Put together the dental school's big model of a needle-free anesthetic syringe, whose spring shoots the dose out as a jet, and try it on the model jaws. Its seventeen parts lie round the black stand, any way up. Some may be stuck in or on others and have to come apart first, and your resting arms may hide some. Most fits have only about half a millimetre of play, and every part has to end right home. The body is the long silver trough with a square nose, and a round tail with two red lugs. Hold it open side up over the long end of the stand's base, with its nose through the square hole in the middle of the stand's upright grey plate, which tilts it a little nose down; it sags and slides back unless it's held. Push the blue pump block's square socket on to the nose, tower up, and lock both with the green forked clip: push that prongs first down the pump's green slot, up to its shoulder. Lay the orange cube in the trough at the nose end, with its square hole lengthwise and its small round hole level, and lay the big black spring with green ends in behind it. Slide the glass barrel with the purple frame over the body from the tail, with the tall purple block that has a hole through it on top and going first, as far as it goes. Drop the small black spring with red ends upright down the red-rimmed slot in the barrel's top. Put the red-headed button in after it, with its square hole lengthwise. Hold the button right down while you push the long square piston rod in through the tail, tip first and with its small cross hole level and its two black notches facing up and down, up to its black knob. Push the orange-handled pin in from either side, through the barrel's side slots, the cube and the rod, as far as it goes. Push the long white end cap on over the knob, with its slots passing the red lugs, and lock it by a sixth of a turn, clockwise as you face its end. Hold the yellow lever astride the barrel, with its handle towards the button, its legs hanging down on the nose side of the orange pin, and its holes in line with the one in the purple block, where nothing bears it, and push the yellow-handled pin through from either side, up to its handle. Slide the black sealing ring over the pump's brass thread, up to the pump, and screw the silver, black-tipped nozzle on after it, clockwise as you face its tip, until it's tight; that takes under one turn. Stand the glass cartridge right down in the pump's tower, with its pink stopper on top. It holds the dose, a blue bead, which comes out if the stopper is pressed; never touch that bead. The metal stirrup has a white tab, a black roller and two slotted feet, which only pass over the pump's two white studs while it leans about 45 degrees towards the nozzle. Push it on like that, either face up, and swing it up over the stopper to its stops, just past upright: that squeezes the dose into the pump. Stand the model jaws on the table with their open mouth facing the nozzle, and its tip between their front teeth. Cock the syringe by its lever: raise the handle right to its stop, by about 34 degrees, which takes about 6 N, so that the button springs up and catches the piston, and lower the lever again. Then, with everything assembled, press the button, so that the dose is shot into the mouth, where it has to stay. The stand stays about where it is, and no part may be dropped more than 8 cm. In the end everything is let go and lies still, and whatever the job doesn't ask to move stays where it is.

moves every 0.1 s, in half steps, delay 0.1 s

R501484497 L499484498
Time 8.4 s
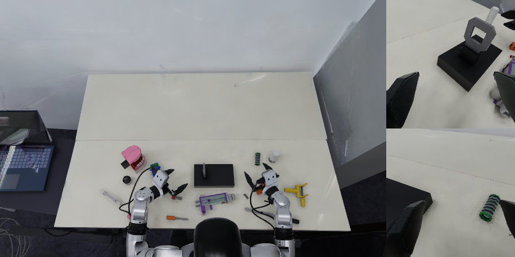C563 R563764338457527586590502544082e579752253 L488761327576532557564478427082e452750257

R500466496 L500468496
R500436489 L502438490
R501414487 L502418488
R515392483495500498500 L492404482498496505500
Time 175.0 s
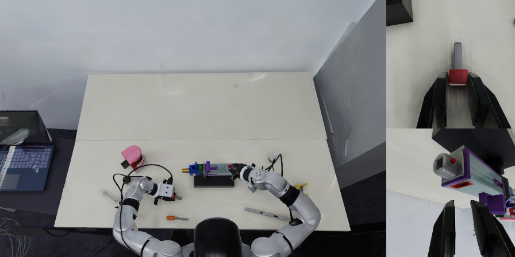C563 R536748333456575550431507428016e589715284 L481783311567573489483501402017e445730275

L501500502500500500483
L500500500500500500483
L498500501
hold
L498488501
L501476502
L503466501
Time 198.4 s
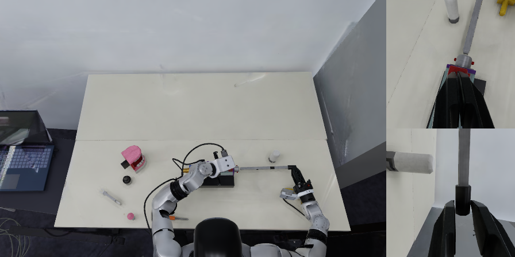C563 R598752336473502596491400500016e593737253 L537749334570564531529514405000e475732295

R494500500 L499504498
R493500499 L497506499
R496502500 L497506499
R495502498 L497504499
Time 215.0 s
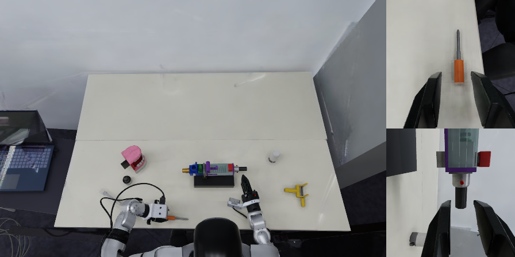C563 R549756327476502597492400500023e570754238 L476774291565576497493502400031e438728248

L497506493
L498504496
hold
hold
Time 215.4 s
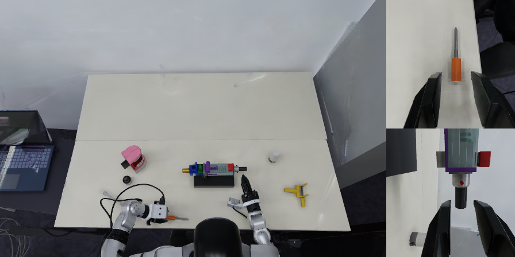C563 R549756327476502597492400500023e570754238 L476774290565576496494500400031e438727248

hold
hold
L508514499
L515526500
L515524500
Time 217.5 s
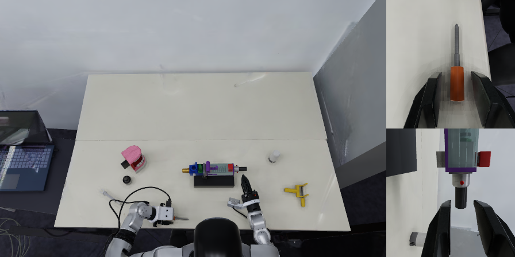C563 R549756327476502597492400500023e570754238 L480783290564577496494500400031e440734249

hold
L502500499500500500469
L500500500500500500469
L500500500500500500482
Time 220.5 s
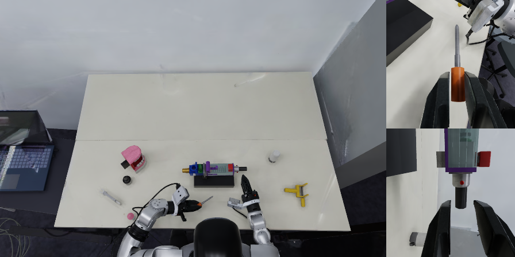C563 R549756327476502597492400500023e570754238 L509763300591537520538447424013e449747253

L514488518453446455490
L517486521455446454490
L520488522455446454490
L524488520457448455490
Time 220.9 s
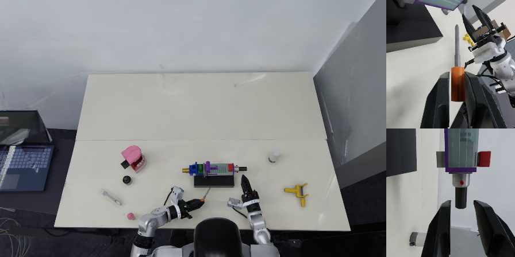C563 R549756327476502597492400500023e570754238 L511761304588521544540419458013e459754245

L526490520458452457490
L526488520465458463490
L529488518471466467490e578516474
L530490514475472472490e574512480
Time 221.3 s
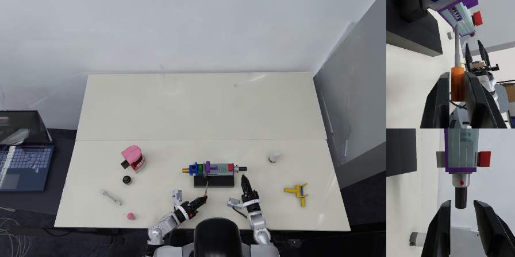C563 R549756327476502597492400500023e570754238 L514761309576515564528405489013e471759239

L531492513478476474490
L524492516489486483490
L519492520496496491490
L514496513
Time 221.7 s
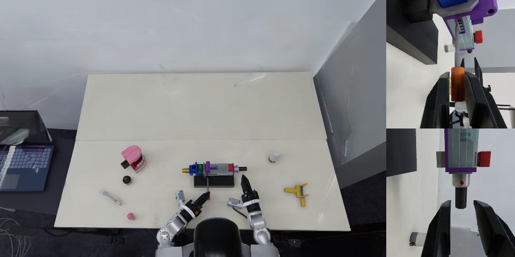C563 R549756327476502597492400500023e570754238 L516760313568513572519402500013e480760238

L514496503
L514494496
L516492496
L516492496500504496490
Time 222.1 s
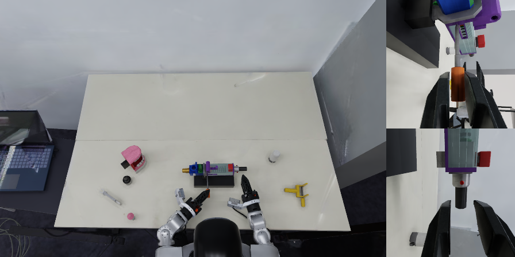C563 R549756327476502597492400500023e570754238 L516761313568514572520402501013e480761239

L516492496
L513492495
L507494497
L504494498
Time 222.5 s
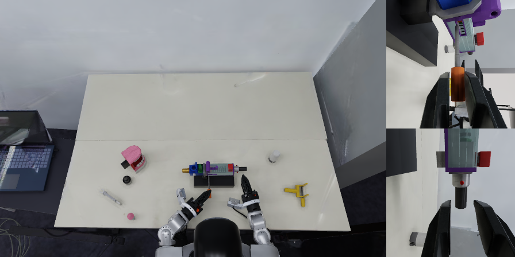C563 R549756327476502597492400500023e570754238 L518760313569513571518402501013e480761239

hold
hold
hold
hold
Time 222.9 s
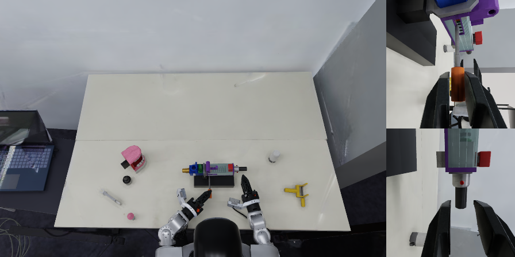C563 R549756327476502597492400500023e570754238 L518760313570513571518402501013e480761240

hold
L502500504
L503500507
L503502507
L500504506
L500506504
L499504507
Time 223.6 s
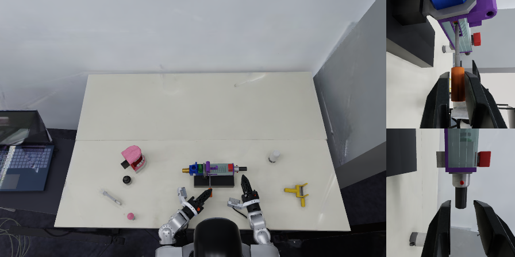C563 R549756327476502597492400500023e570754238 L518759314570512570518402500013e480761241

L499504507
L498504510
L497504508
L497504508
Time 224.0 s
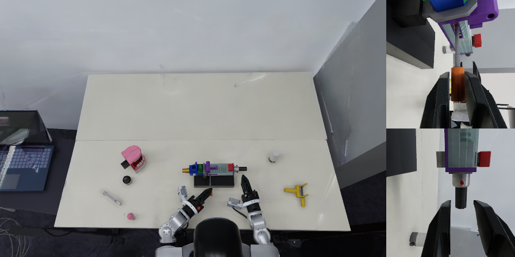C563 R549756327476502597492400500023e570754238 L519759315570513570518402500013e480761242

L497502508
L497502508
L497502508
L497502508e511502511
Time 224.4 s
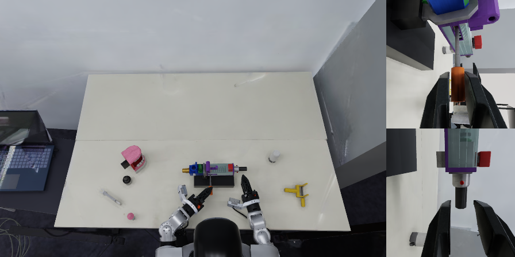C563 R549756327476502597492400500023e570754238 L519759316570513570517402500013e481761243

L497502508e512502512
L497504508
L497504508
L499502507
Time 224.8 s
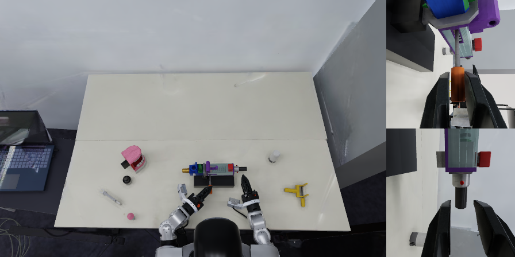C563 R549756327476502597492400500023e570754238 L518759317570513570517401501014e482762244

L499502507
L499502507
L500502511
L499502513
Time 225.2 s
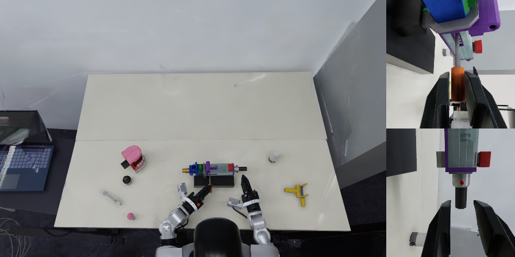C563 R549756327476502597492400500023e570754238 L518759318570513570518402501014e482762245

L498502516
L498502516
L498502516
L498502516e509502520
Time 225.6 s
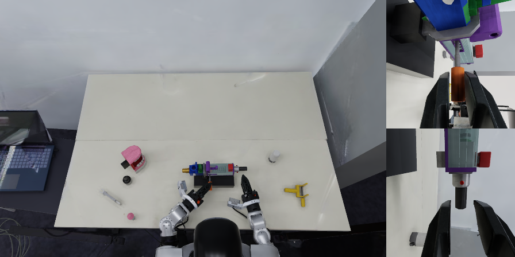C563 R549756327476502597492400500023e570754238 L518759321570513570517402501014e482762248

L498502516e509500520
L497502514
L498502516
L499502518
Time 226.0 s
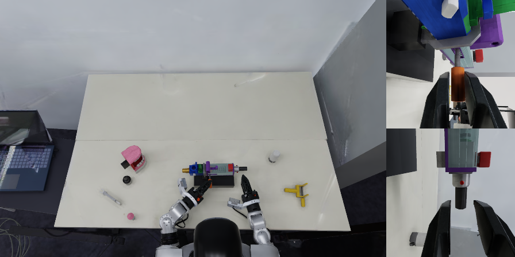C563 R549756327476502597492400500023e570754238 L518759323570513570517402501014e483762250

L500502515
L499502513
L497502514
L497500514
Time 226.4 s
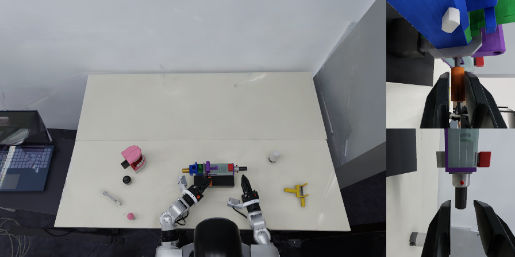C563 R549756327476502597492400500023e570754238 L518759326570513570517401501014e482762253

L497500514
L498500510
L498500505
L498500505
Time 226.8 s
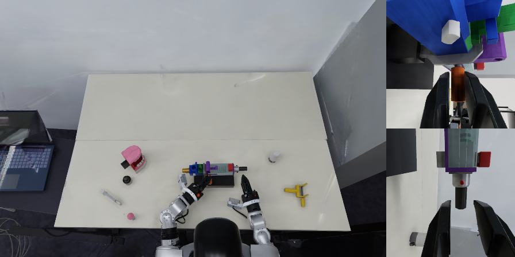C563 R549756327476502597492400500023e570754238 L518760327570513570517402501014e482762254

L498500505
L498500505
L498500505
L498500505
L498500505
L501500502501500502514
L502500499501500502508
L500500500501500502505
hold
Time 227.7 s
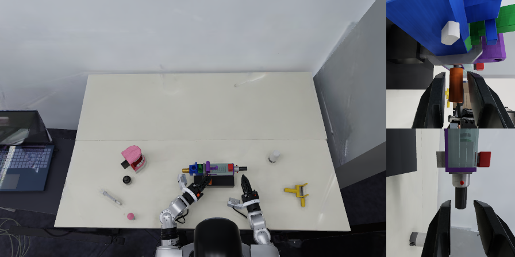C563 R549756327476502597492400500023e570754238 L518759327570513570517401501021e482762254

hold
hold
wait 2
R519500499495500493527 L488500492
R540500498489500485527 L476498484
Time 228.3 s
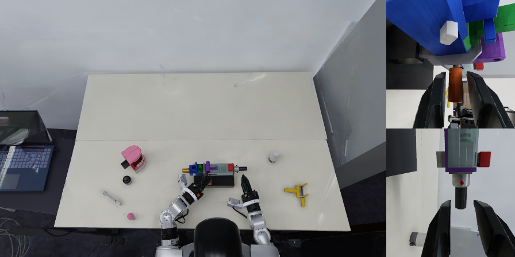C563 R550756327476503597490400501034e572753238 L518760327570513570518402501021e481762253

R569498508481502471516 L464492476
R586496518475506461500 L457488475
R585508542465510448500 L447492472
R580520560460512441500 L437500470500502496500
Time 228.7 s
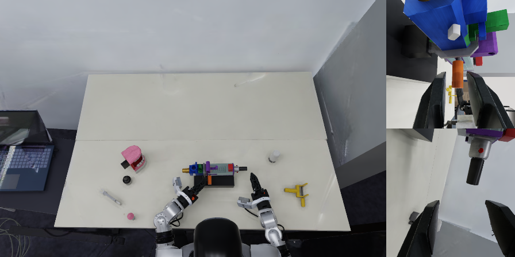C563 R562757330480524595467407516050e581749242 L511759322570514570519402501021e477762250

R572528557453514435500 L426508479501502493500
R572534541447514431500 L421510492501504491500e455490502
R563532536446512429500 L426514499500500496500e466492508
R565528540448512429500 L434514498502496499500
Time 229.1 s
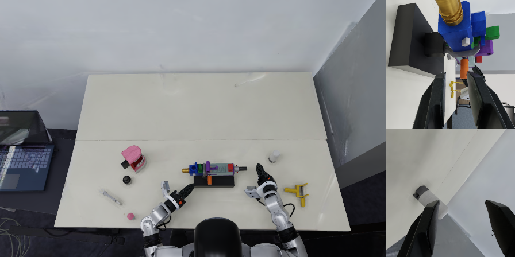C563 R571762340500554584436435541050e587744257 L499761320572513569516401501021e470760248

R564526543452512433500 L449512493
R565524542455512439500 L460514493
R560520540463512448500 L474508496
R558516539468512455500 L484504498
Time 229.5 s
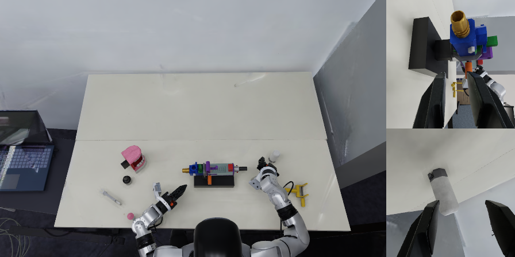C563 R579766348525569567421475556050e587738273 L493763319571512569517401500021e467759248

R550512535476510463500 L489500500
R544508533480508467500 L489500500
R533502521487506479500 L489500500
R524496511495506489500 L489500500
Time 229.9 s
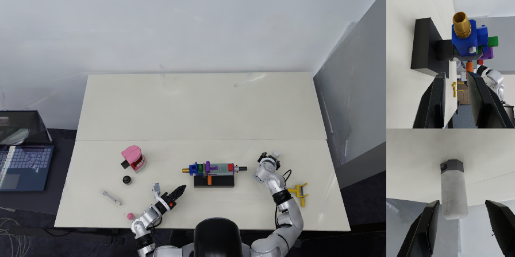C563 R584769353540572557420498560050e583735282 L492764318571513569517401500021e467759248

R516490506 L494500500
R508484509 L496500500
R508482509
R508482509
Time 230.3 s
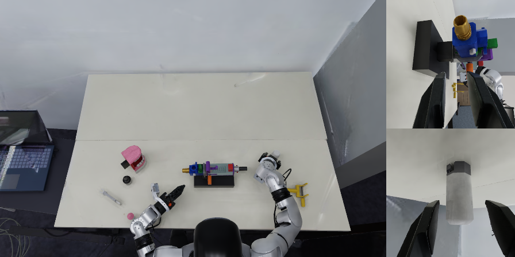C563 R585770352542572555420500560050e582734283 L492763319570512570517401500021e466759248

R508484508
R507488506
R503492503
R503496501
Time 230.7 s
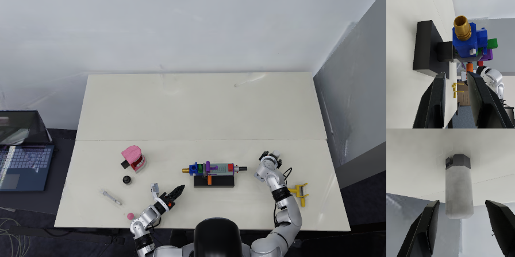C563 R586768353542571556421499561050e582734284 L491763319570512570517401500021e466759248

hold
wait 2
R506512508
R511522515
R513526514
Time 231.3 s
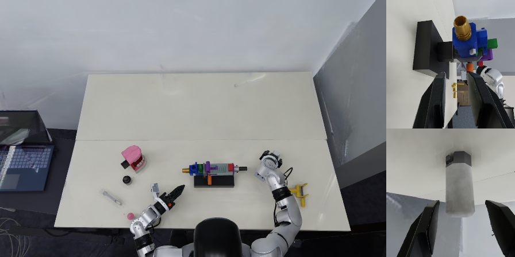C563 R587769355543570557421499561050e582734284 L491763319570512570517401500021e466759248

R508528509
R504524509
R502524510
R500518506
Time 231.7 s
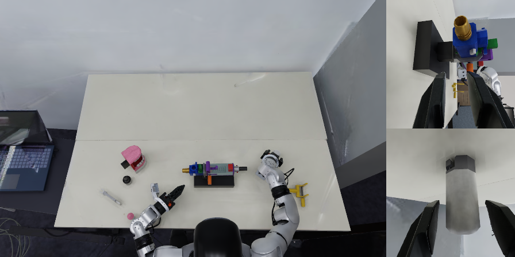C563 R589772357543571556421499562050e580734286 L491764319570512570517401500021e466759248

R503516503
R502516506
R501518508
R501518508
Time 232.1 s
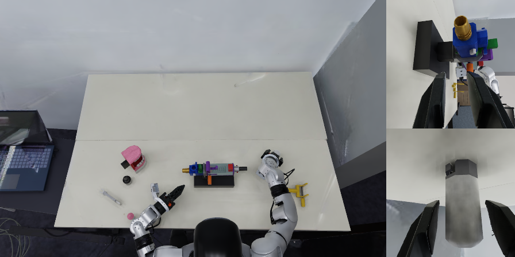C563 R590775358543571556421499562050e579734287 L491764319570512570517401500021e466759248

R502514504
R500510500
R497506499
R496506500
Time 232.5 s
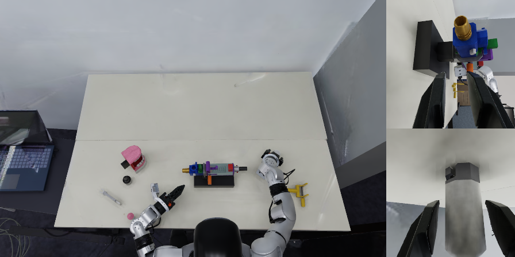C563 R590776358543571556422499562050e578734287 L491764319570512570517401500021e466759248

R496506500
R496506500
R496504500
hold
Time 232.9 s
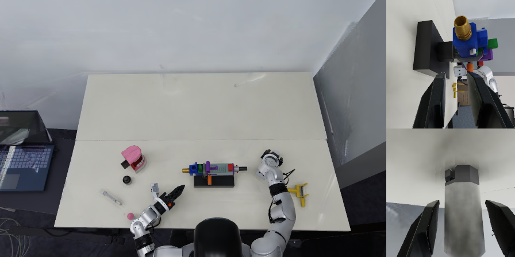C563 R590776358543571556421499562050e577734287 L491764319570512570517401500021e466759248

hold
hold
R500500500500498500460
R500500500500498500460
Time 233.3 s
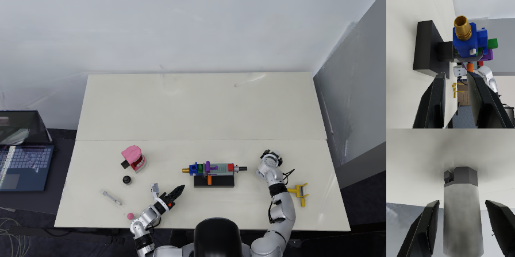C563 R590776358543571556421499561037e577734287 L491764319570512570517401500021e466759248

R500500500500498500463
R502500499500500500468
R502500499500500500468
R502500499500500500468
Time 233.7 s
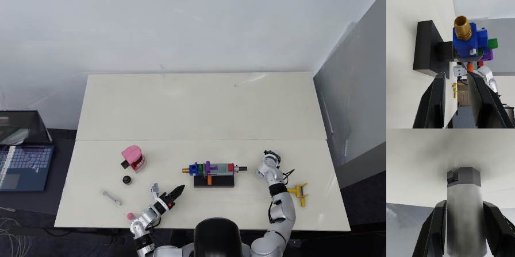C563 R590776358542571557421499561033e578734287 L491764319570512570517401500021e466759248

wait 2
R500490500
R498478501
R496470500
R493466503
R491476504
